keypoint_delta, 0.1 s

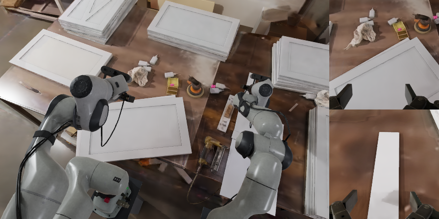R 595 1172 786, 20 81 56, 94 0 -33, 88. L -193 792 498, 15 87 46, 93 4 -38, 88. Camera 1203, 0 88 47, 100 0 0

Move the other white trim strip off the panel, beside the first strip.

R506470459478503487486503513
